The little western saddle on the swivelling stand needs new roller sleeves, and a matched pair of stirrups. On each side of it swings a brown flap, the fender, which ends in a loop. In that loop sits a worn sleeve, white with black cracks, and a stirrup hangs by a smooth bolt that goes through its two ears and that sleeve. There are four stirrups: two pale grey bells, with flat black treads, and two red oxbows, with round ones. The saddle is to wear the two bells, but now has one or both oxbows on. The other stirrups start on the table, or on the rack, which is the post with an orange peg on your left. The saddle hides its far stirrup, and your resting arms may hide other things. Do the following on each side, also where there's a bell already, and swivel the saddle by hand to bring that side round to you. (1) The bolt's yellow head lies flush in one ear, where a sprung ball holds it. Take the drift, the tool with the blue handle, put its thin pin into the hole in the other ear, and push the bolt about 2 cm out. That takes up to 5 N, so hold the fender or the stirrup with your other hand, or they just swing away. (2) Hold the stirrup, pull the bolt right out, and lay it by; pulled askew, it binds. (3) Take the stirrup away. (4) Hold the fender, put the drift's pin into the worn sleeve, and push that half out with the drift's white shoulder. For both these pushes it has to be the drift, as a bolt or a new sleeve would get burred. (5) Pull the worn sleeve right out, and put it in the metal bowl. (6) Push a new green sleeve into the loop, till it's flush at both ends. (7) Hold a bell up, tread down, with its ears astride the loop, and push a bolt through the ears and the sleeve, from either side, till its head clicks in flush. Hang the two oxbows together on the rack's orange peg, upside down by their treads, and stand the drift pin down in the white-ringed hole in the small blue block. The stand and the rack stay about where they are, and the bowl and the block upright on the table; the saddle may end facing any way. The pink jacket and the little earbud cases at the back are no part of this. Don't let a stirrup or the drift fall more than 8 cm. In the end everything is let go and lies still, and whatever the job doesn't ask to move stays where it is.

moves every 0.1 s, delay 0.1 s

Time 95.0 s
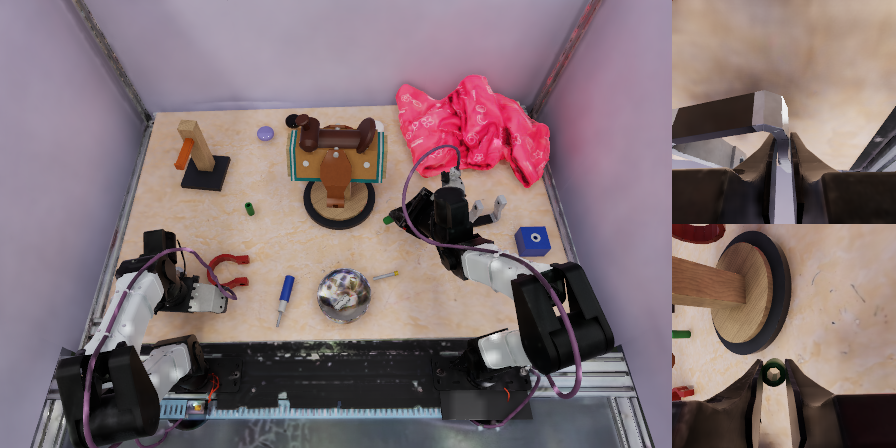C561 R530715379457545578565576492019 L398733327490599510496509401008

R481477499491505553490 L497503492494503502492
R481475497490503553490 L498501489494502502492
R475471499492501547490 L498501486493501502520
R470468500494500540490 L499500484492501501520
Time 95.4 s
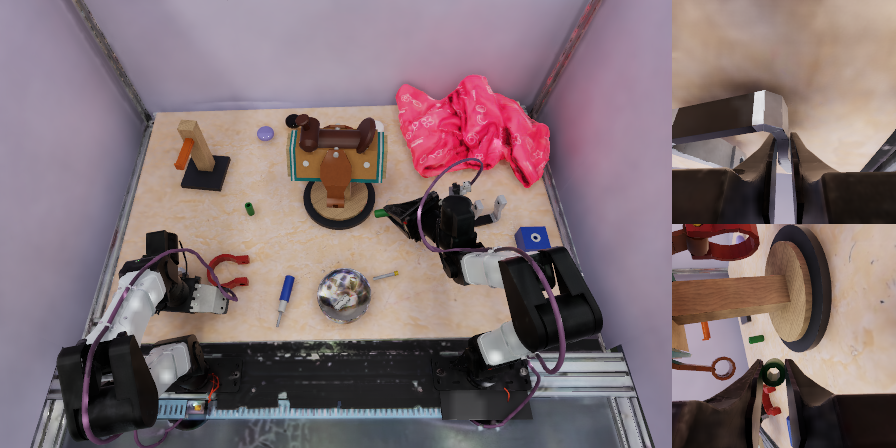C561 R526713380446533578523594476019 L397734329489599511494510401009

R466472502498499528490 L499500485492501501519
R464478502500497518490 L500499485492501500500
R474484502502498510490 L501495487493501500500
R486484506504500506490 L501491488494500500500
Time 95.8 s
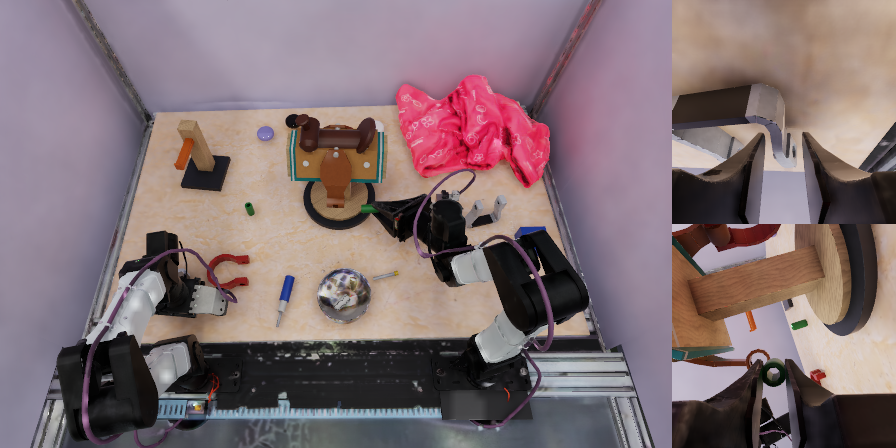C561 R517711379439527575504595469019 L397734328488599509493508401028

R494484506505501504490 L504472491496497499500
R496486505505500503490 L506453495499495499500
R495487503505499503490 L518451504507483496500
R494487503505499503490 L530461506512471492500
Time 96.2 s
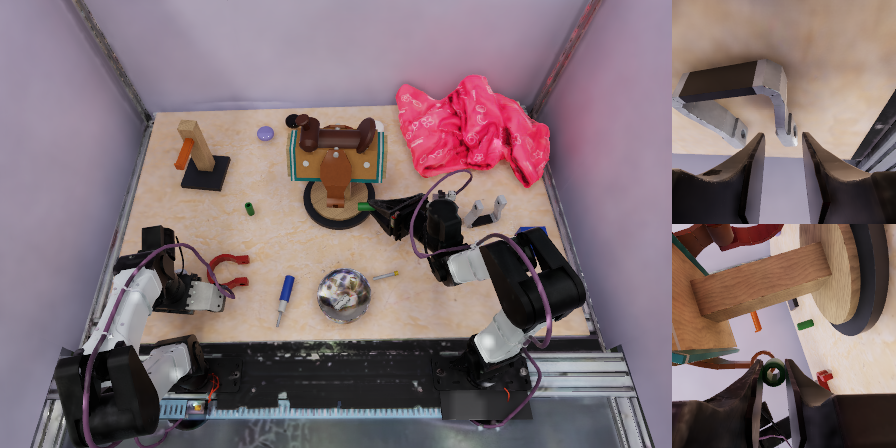C561 R517709380441525576502595470019 L397723331487598514497514401028

R494489502505498502490 L540477505514462486500
R496493501503499501490 L541483507516456482500
R498497500 L541482513518452479493
L542480519521451476493
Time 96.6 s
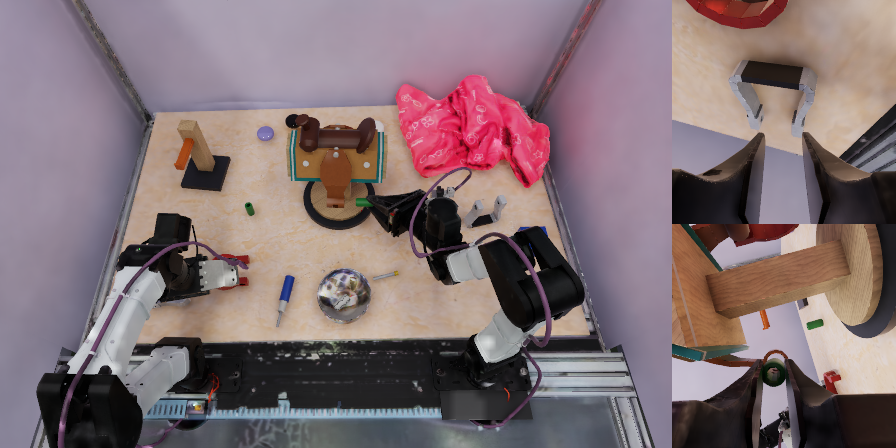C561 R515707381440521577500597474019 L407718333491597524523526406027

L543479525522452472495
L544479528522453470500
L545479530521455466500
L547478532521457463500
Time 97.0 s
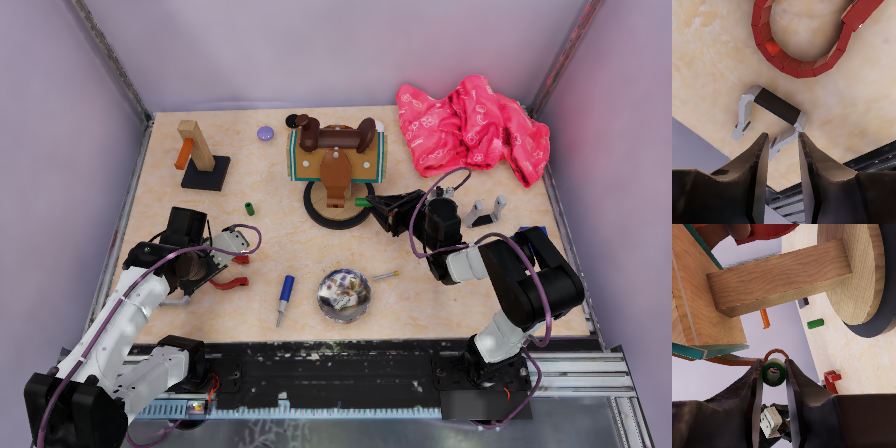C561 R515706381439520577500597474019 L418715338498591540564532430022

L548477533519459460500
L551476534519462457500
L552477533516465455500
L553479533514467453500
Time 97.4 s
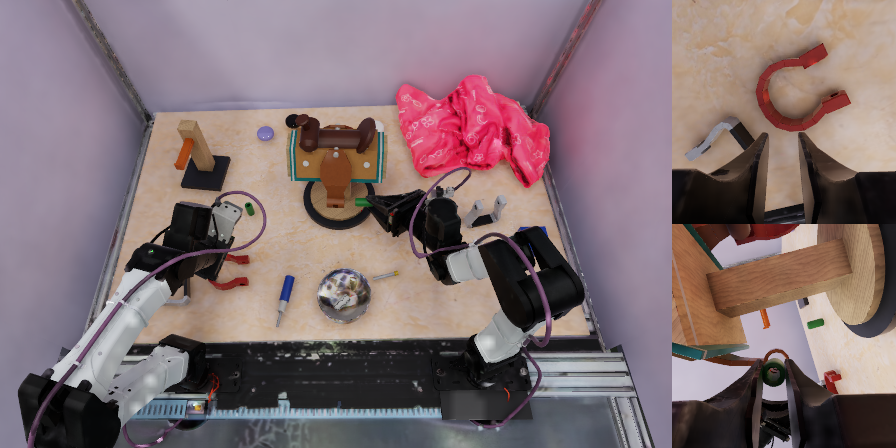C561 R515706381439520577500597474019 L431710348508580560594513470022

L553483531511470450500
L553485529509473449500
L554483530507476447500
L555480531506479445500
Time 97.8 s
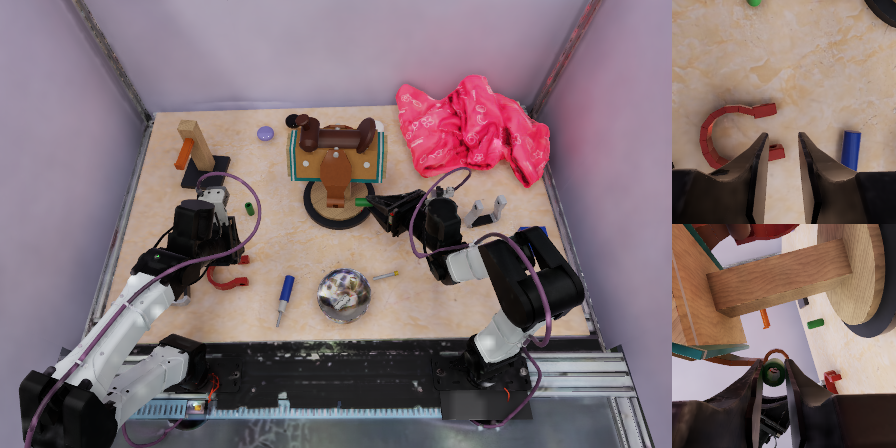C561 R515706381439520577500597474019 L441709354518569570598480495022

L555479532504482444500
L555479531502485443500
L555478531500488442500
L555475530500490442500
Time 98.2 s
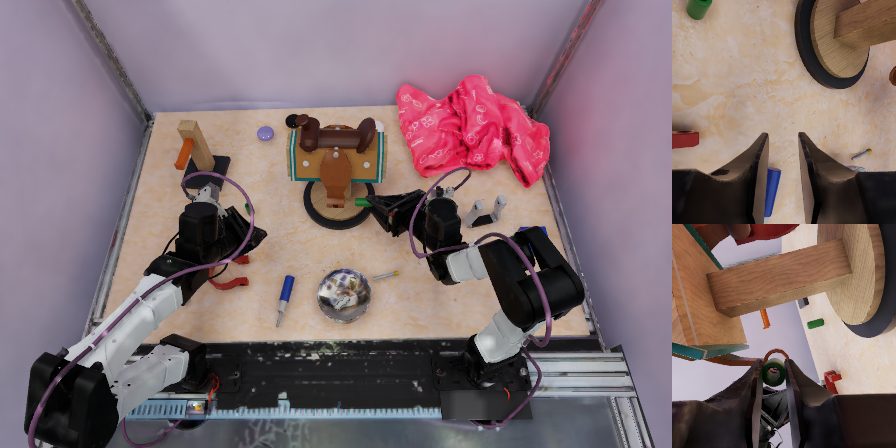C561 R515706381439520577500597474019 L454709363534554577573433515022

L555473529498493441500
L555468528498495441500
L555467529498497445500
L554468529499499449500
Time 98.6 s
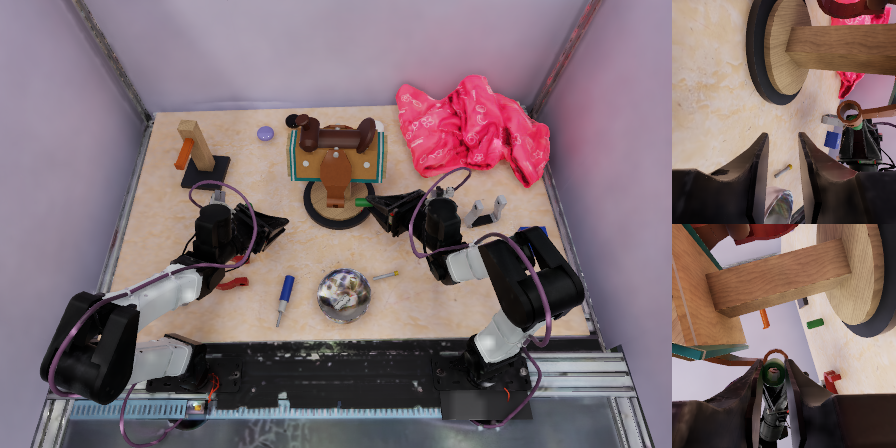C561 R515707381439521577500597474019 L465711371546543577538411527022

L549468527502501462500
L544467528505502473500
L532460523509502482500
L523460517510502487500
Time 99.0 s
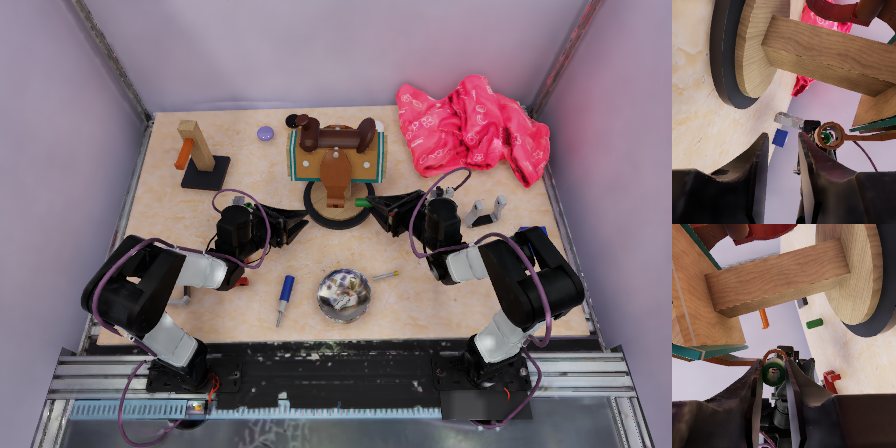C561 R515707381439521577500596474019 L476713378555533576509406534022

L513471508507501491500
L510480504505501494500
L510483503504501495500
L510484503504502496500
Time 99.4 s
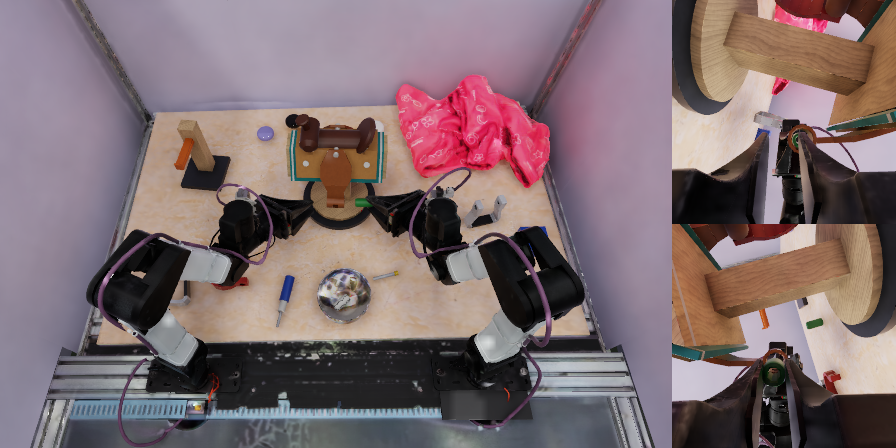C561 R515707381439521577500596474019 L479708380557526578503405530022

L508486503504502497500
L505489504503501498500
L502496501
L501501500
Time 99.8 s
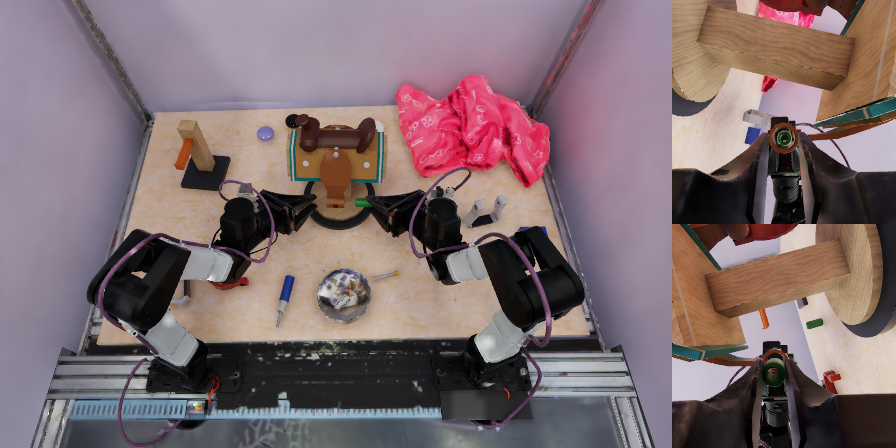C561 R515707381439521577500596474019 L481704381559521578501403526022

L501503499
L500503499
hold
hold
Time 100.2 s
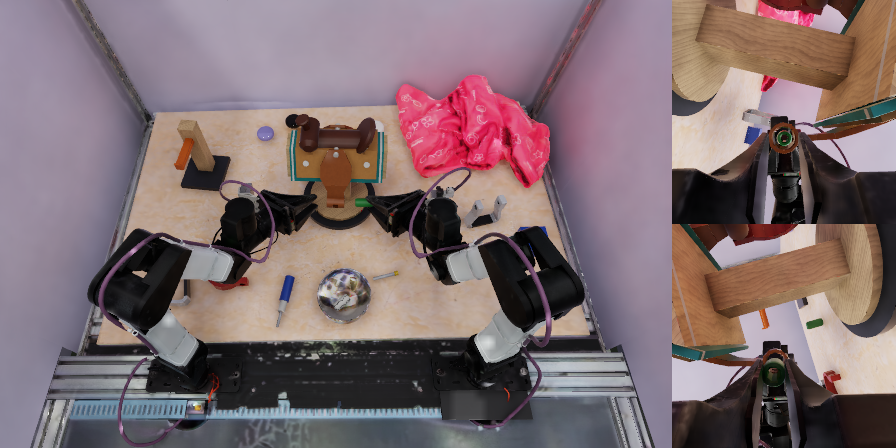C561 R515707381440521577500596474019 L481704381559522578501403526022

hold
R497500500 L504501500
R493501501500500501490 L508501500
R490501501 L511502501
R489501502500501502490 L512502502
R489501505501502502490 L510501504
R489501507501503502490 L510500505500498500500
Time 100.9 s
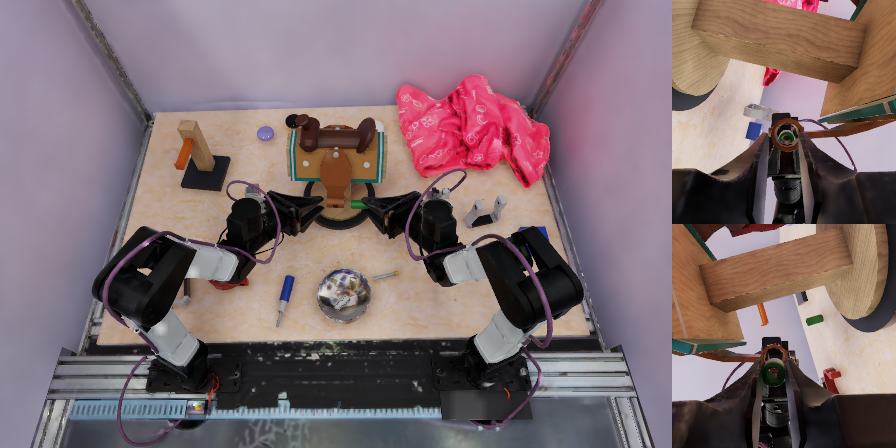C561 R512707380439521576500596474019 L485705380561522576502404526022

R493500507501503502490 L506499505
R497499507501503502490 L502499505
R499498507502502502490 L499500504
R499498506 L499499503
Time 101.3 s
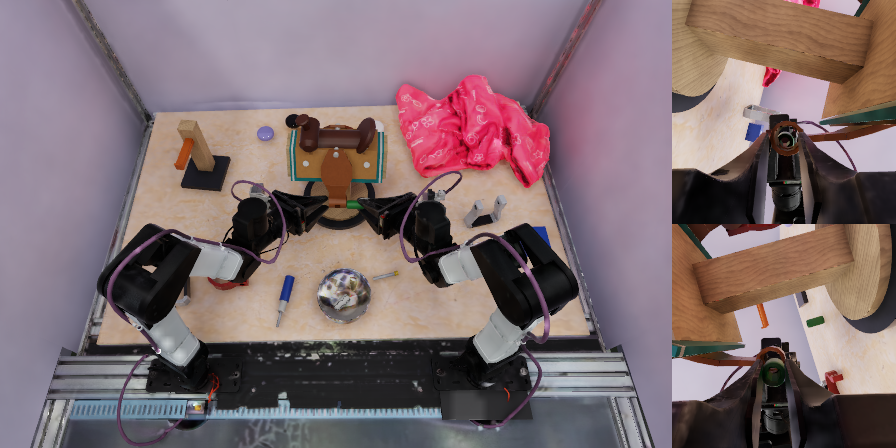C561 R510707380440521577499596473019 L487705380561522576502404526022

R498499505 L499499503
R498500505 L499499503
R498500504 L499499502
R499499502
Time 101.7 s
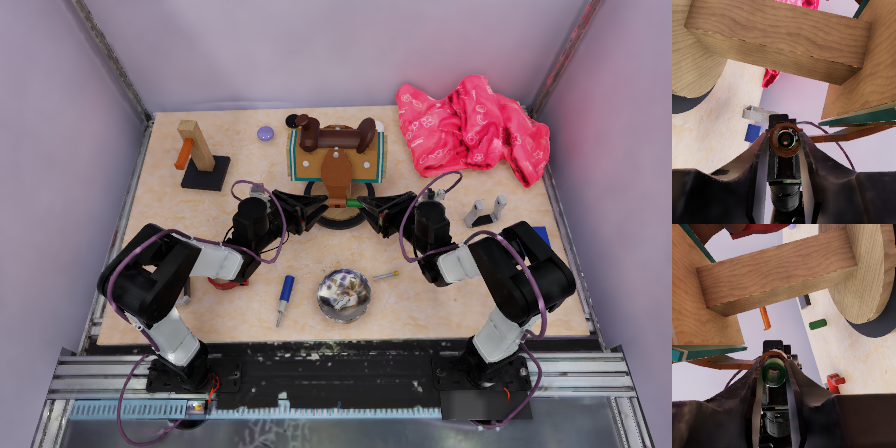C561 R510707381441520578498597474019 L487705381560522577502404526022

R500498501
hold
hold
hold
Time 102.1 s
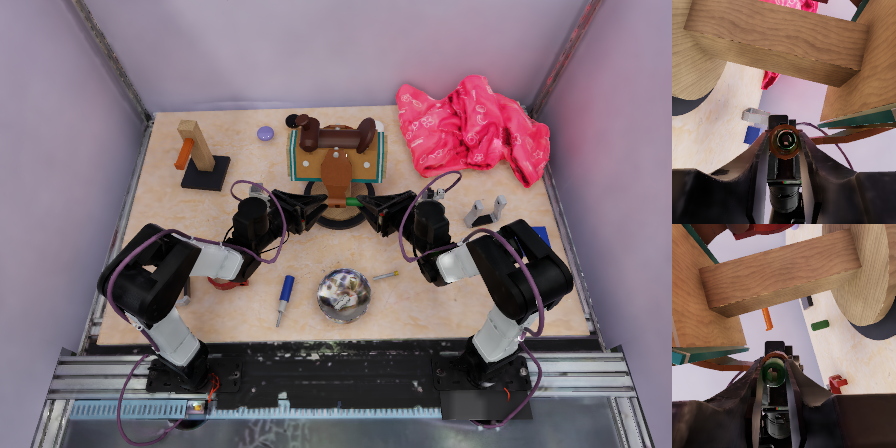C561 R510707382440519578498597475019 L487705381559522577501404526022

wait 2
R498500498499500498490
R497500496499500496490
R497500496499500496490
R499500497499500496490
R498499497500500497490 L501500500
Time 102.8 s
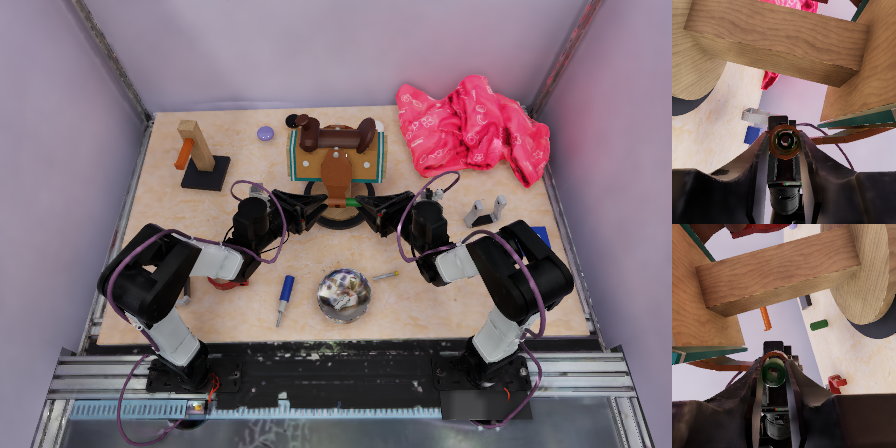C561 R509707381441520578498597474019 L487705381559522577501404526022

R496499498 L502500500
R495499498 L502500500
R493499497 L503500500
R491500498 L502501500
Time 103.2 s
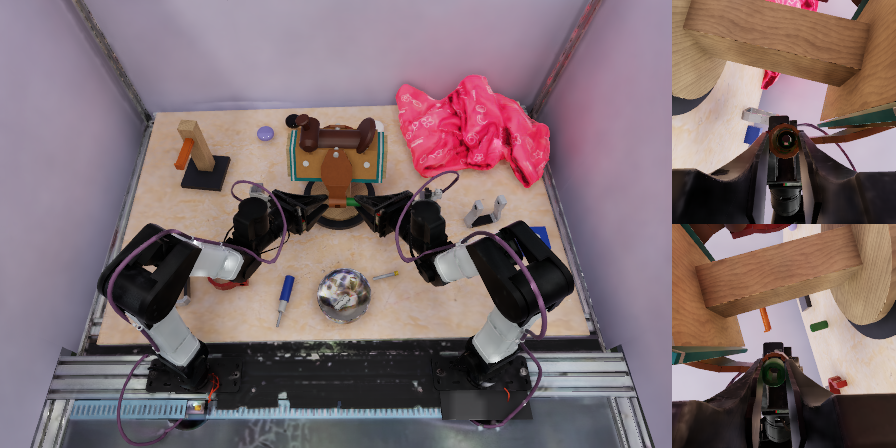C561 R508707382442520579499597474019 L487705381560522577501403526022

R488500498
R485500498
R484500498
R487500498
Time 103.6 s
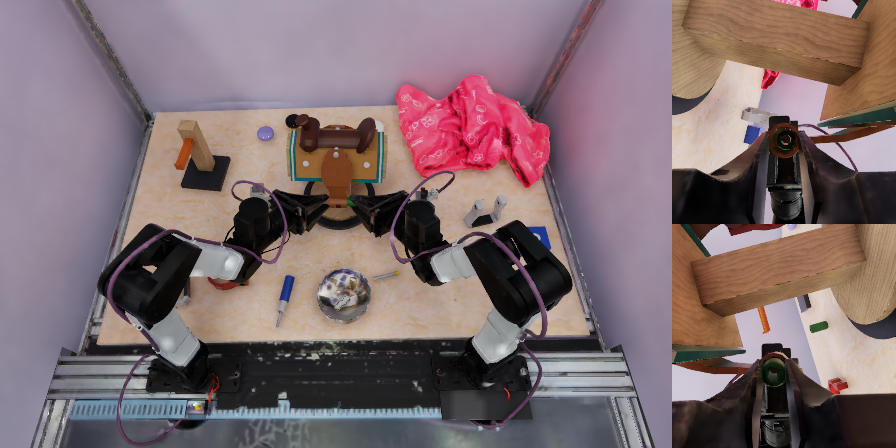C561 R506707382443521579500597474019 L487705381559522578501403526022

R491500498
R494500498 L502500499
R494499497500497500490 L503500499
R494499497500497500490 L503500498
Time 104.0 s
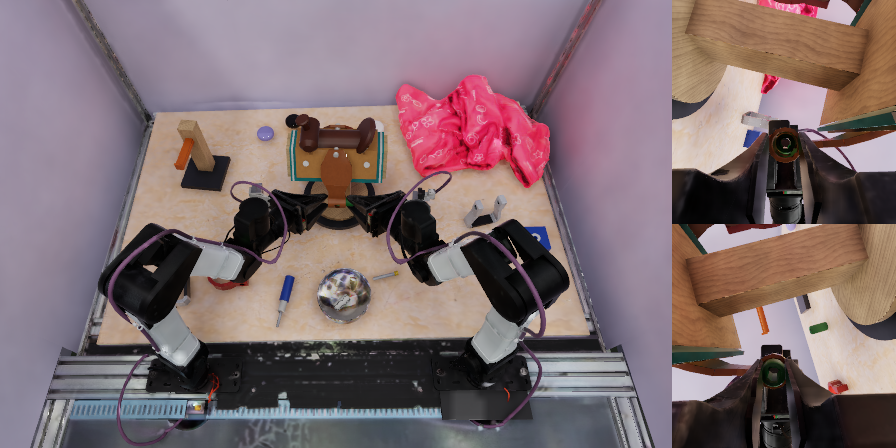C561 R504707382443521580500597474019 L487705382558522579501404526022

R494499497500497500490 L503500498
R494499498 L503499498
R495499498 L503499498
R497500499500499500490 L501499498
R500500500500500500490 L499499498
R500500499500500500523 L500499498
R500500498500500500523 L500499498
R500500497500500500520 L500499498
R501502496
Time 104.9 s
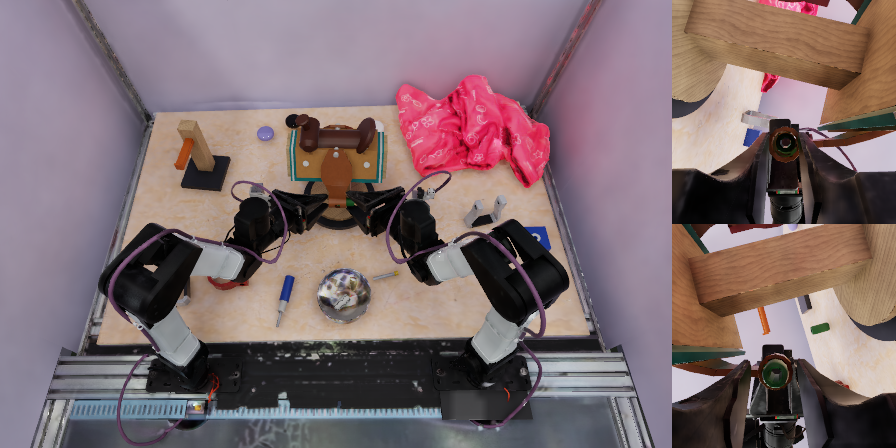C561 R504707382443521580500597475040 L487705382558522578501404526022

R514500489 L489498492
R527499483 L479495485501501501500
R539498477 L484489476504500514540
R548497473 L490483470507497526540
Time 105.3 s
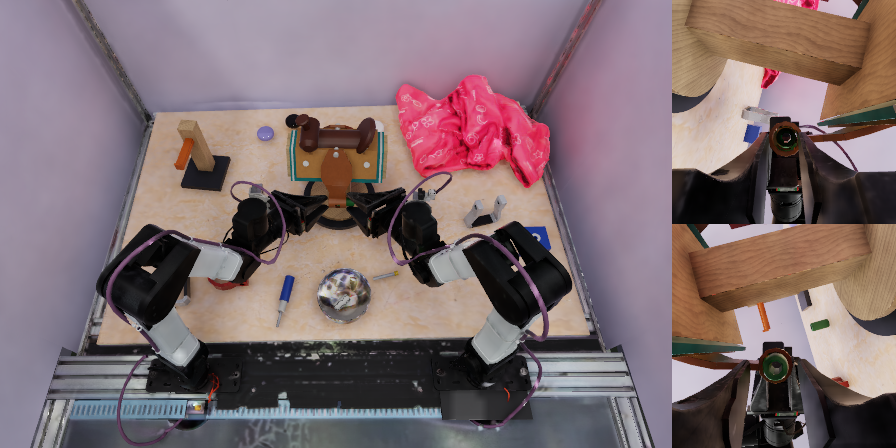C561 R506706380442520579499597475040 L486704380560522577502404526027

R547507474490501493500 L499484473510495538540
R540521471480499486500 L503496478509493545528
R531536468468498480500 L499512490508490551524
R527552467458497475500 L492523496507489555511
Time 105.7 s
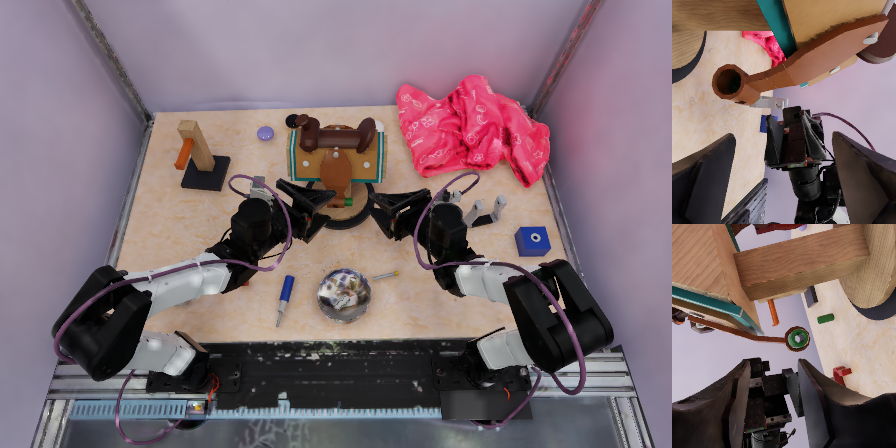C561 R517699375443522579501596474040 L492691370557525578525404512082

R525561469451497472489 L487527499508489556500
R527566465447496471489 L485523501509491556500
R531567458446496471491 L485524505510492556500
R532567453444495472500 L484526506510493557500
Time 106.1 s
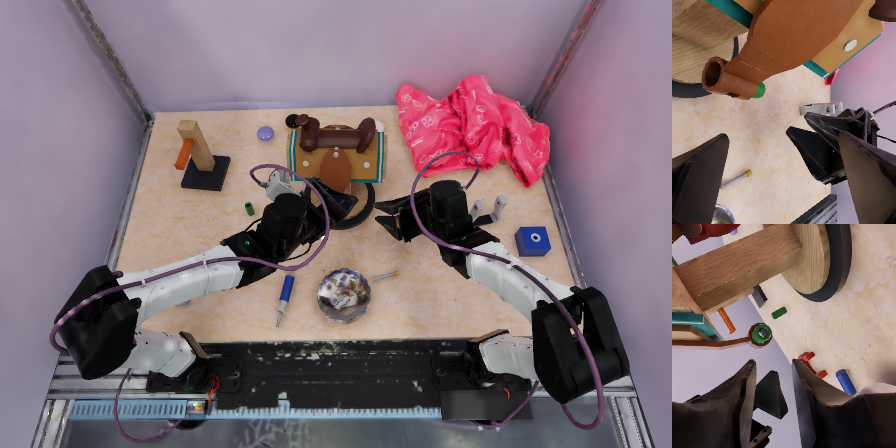C561 R521706371450562560523577441030 L499692368540539583567426503088

R533563448444494474500 L483525509511495557500
R534555446444493476500 L483523510512496557500
R535548444445493478500 L483520514514497556500
R535541443445492480500 L483518515514497555500
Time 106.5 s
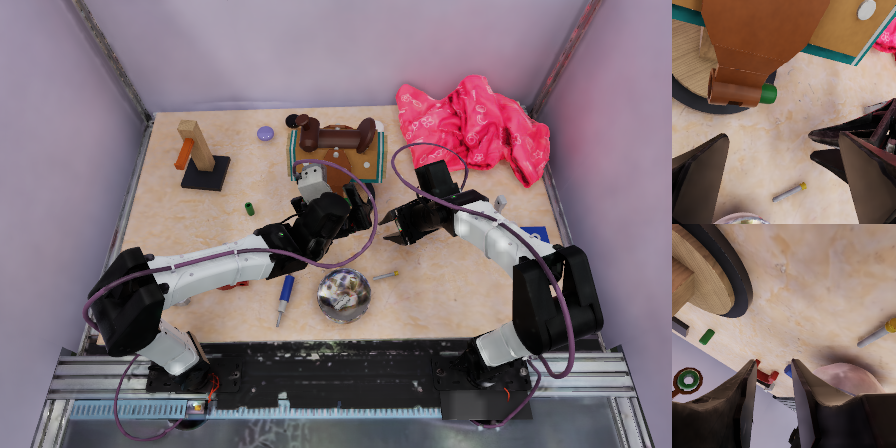C561 R526719365465591522541536416030 L503698370522545587593463495088

R529528449458495486500 L480512512511497542500
R524515456471497491500 L476505508508495529500
R519504463482499494500 L474499505506494518500
R516500472487500496500 L478496504505494512500
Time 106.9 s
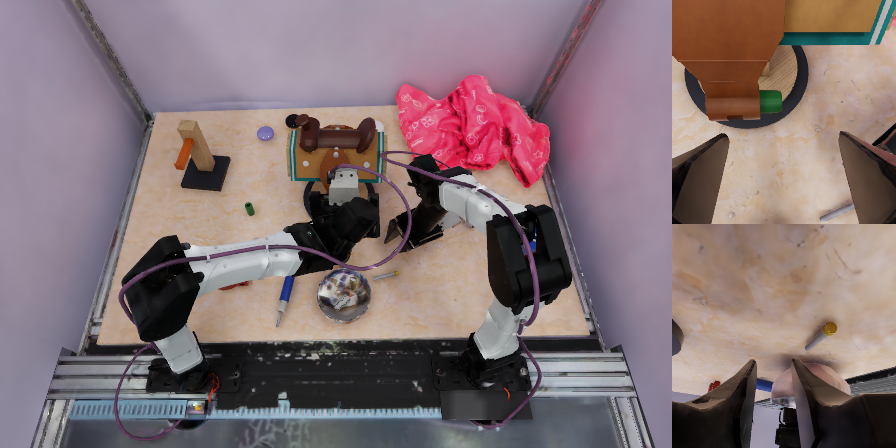C561 R529726359474596495548509413030 L502702372512544589599492491088

R514499478490501497500 L481496503504494509500
R513499481491501497500 L483497502503494508500
R512499483492501498500 L485497502503495506500
R509499485494501498500 L489497502502496504500
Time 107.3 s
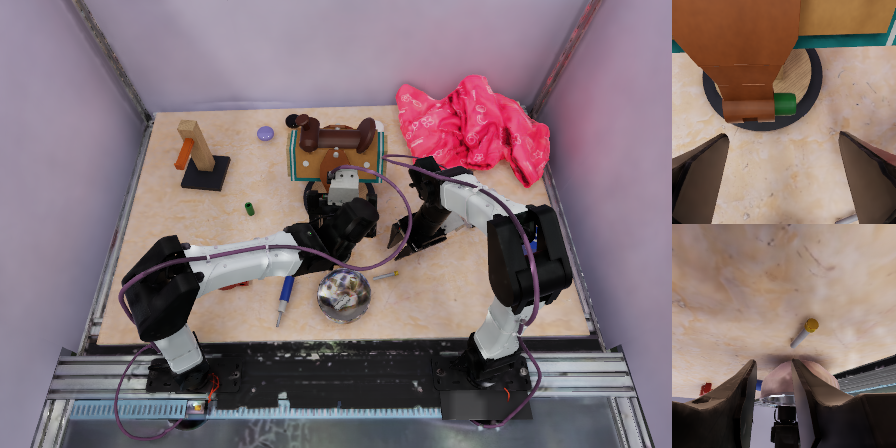C561 R532726356476597491548504412030 L499702372506543590600498494088

R505499489496500499500 L493497501502497502500
R503500492 L496497500
R501500494 L499498500
R501501496 L501498499
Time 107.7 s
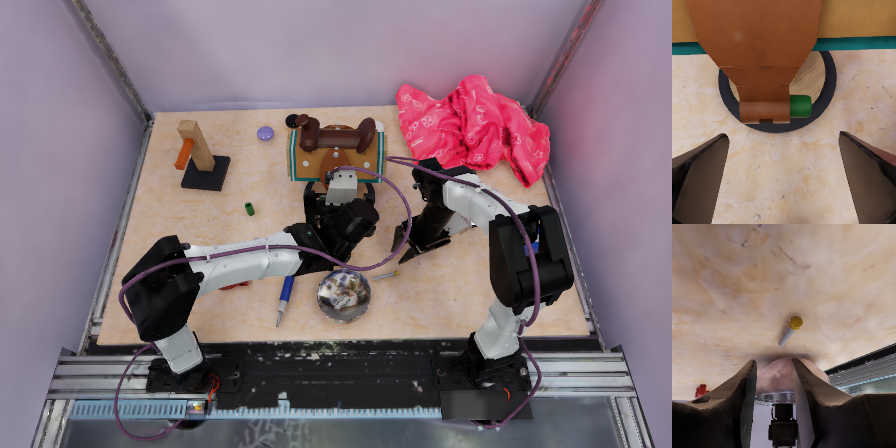C561 R533725354476596488548501412030 L498702373503541591600501497088

R501502497 L501498499
R500503497 L502498499
R500503498 L501499500
L501499500
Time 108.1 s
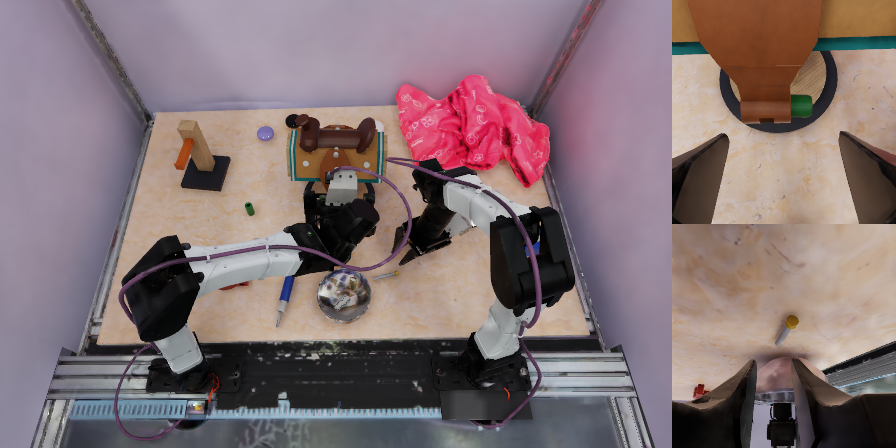C561 R533726353477596487548500412030 L498702372502541591600501497088

hold
R499500502
R499500502
hold
hold
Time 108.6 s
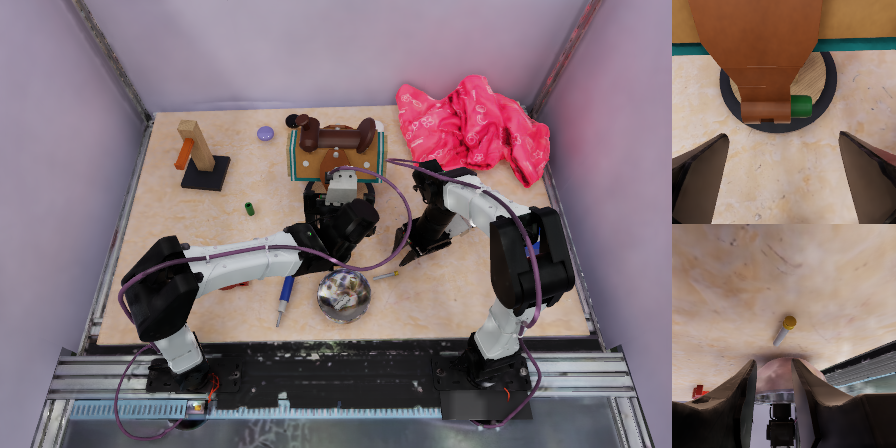C561 R533726353477596487548500412030 L498701372503541591600501497088

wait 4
L501504506
L500506512
L500509518500501501500
L500513522
L499517525499500504500
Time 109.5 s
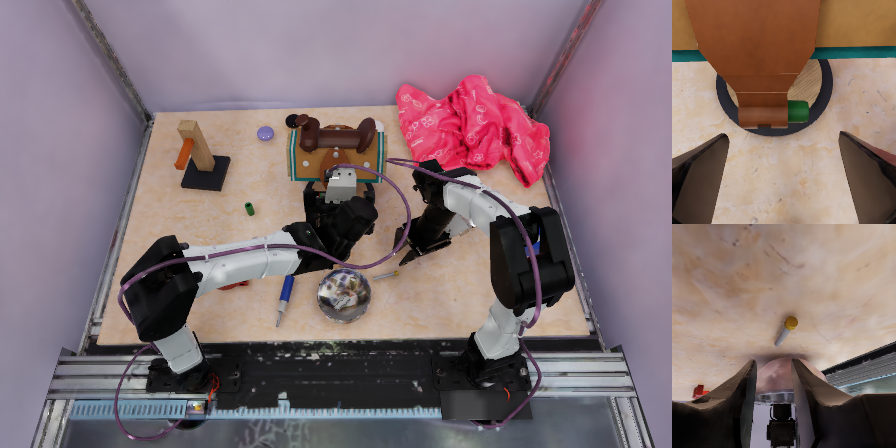C561 R533726353476596487548500412030 L498701375504540592600499496088

L500521526499500505500
L502518519499501505500
L503511514499501503500
L504506509
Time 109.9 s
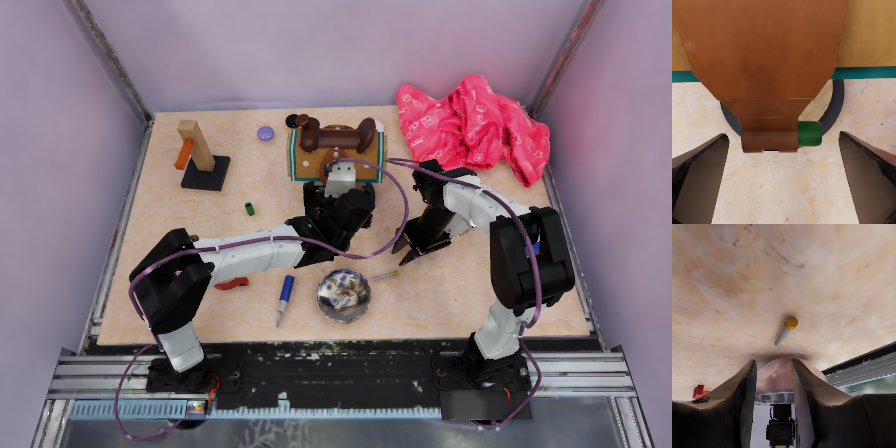C561 R533726353476596487548500412030 L497705379502541591600502497088

L504505508
L502507507
L501508507
L499507506500501502460
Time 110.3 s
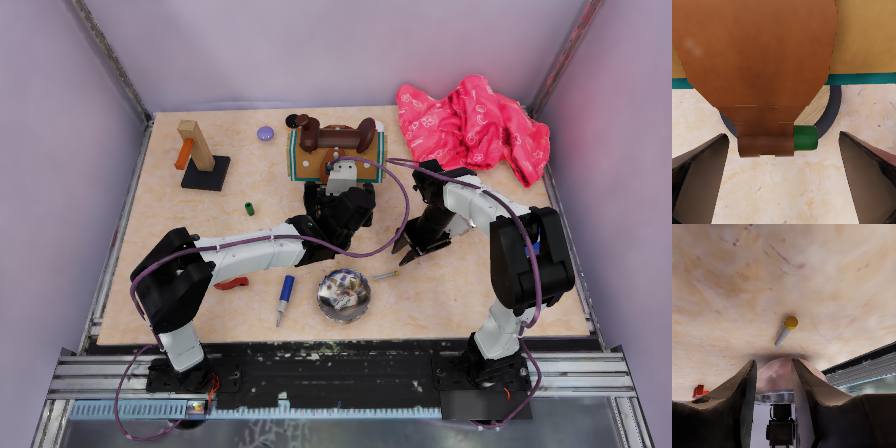C561 R533726353476596487548500412030 L498705380503541591600502496088

L498505504500501501460
L497501501500500499460
L496500500500500498478
L494500500500500498482
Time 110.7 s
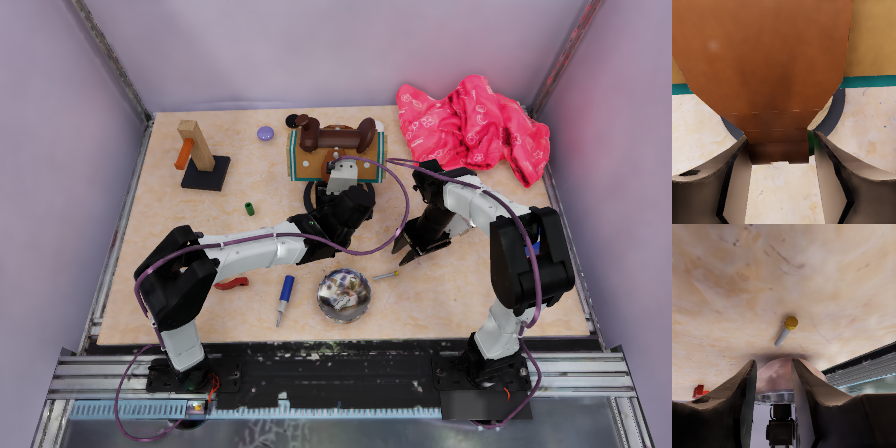C561 R533726353476596487548500412030 L497706381502542591600503496044

L493500499500500498486
L493500499500500498486
L493500499500500498486
L493500499
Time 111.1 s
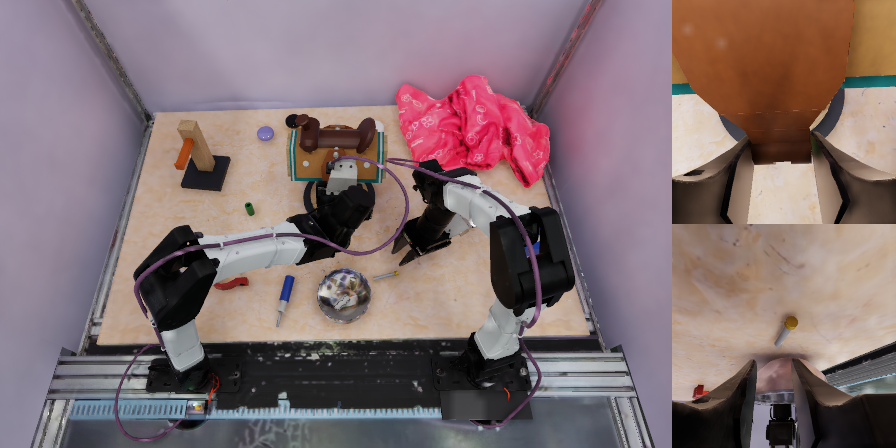C561 R533726353476596487548500412030 L497706381503542591600502496042

L493500499
L493500499
L493500499
L496500499
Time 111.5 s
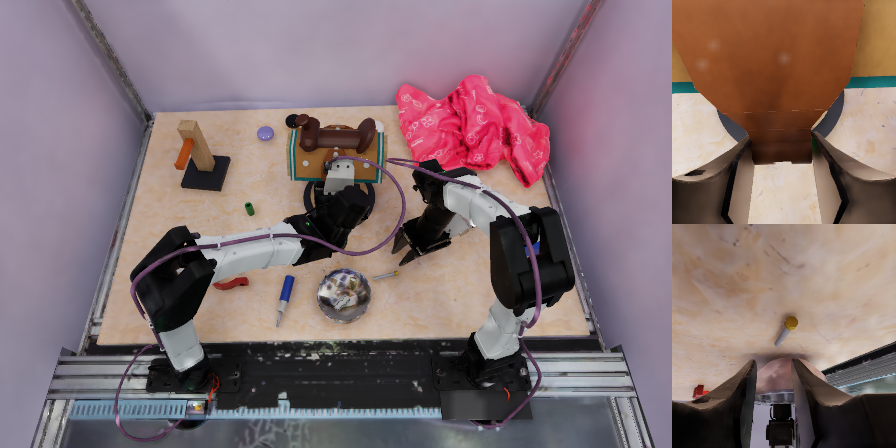C561 R533726353476596487548500412030 L496706381504542591600501495041

L498499499
hold
hold
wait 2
L499499499500499500524
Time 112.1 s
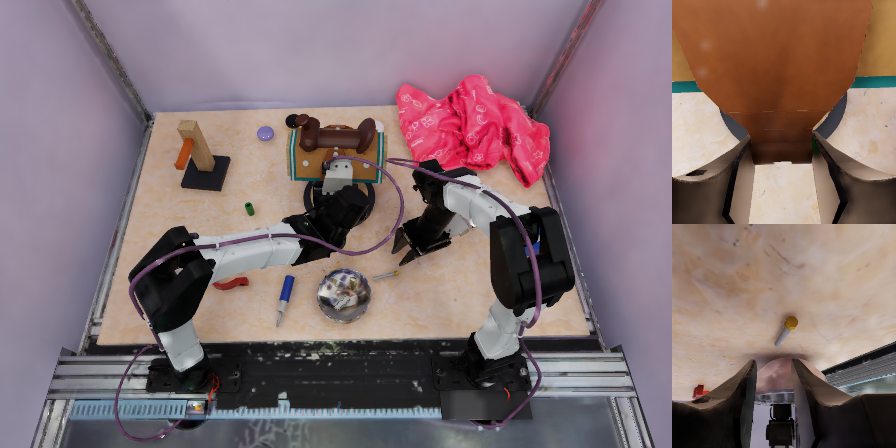C561 R533726353476596487548500412030 L496706381504542591600501495041

L499499498500499500524
L499498497500499500521
L499499497
L499500496
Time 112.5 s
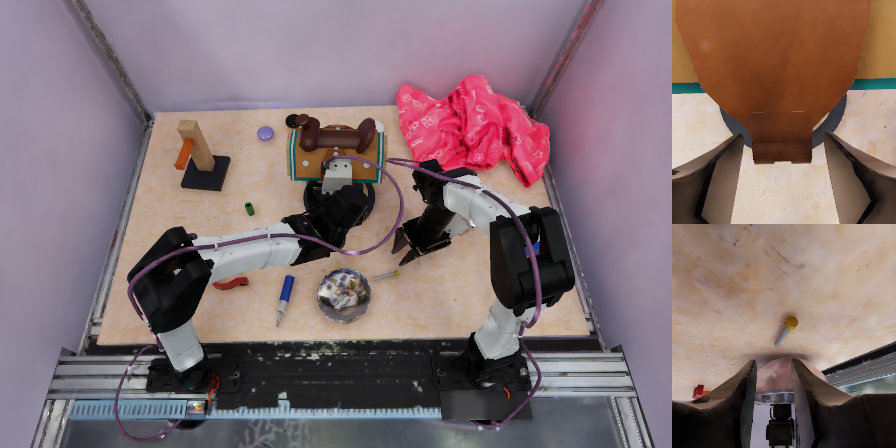C561 R533726353476596487548500412030 L496705381504542591600500496064

L500501496
L500495483
L499489469
L495485457499499501500
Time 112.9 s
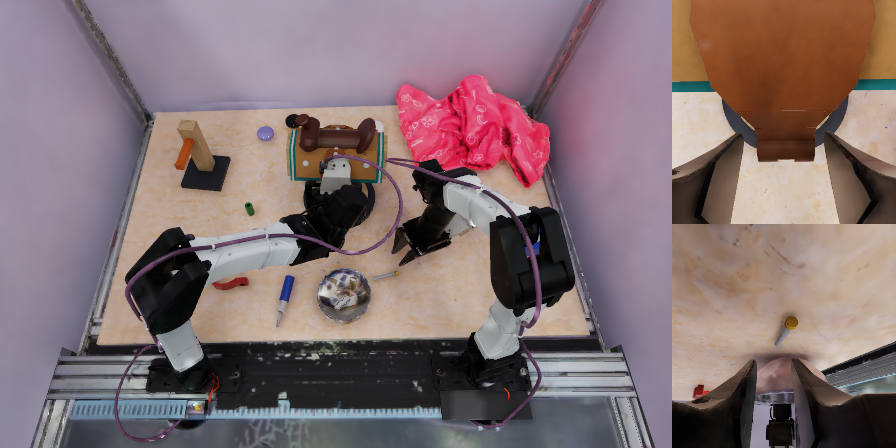C561 R533726353476596487548500412030 L495704380503542591600500497064

L494484451498499502500
L470499456489491505500
L447516462481483508500
L429528466473476508500
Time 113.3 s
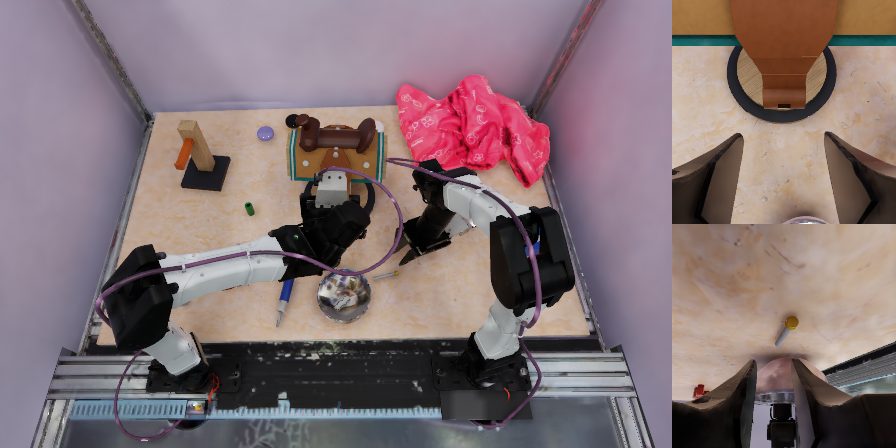C561 R533726353476596487548500412030 L491699365501547589600499500064

L423527468470472506500
L421523467468470501478
L423522463467469497478
L426522460466469492484
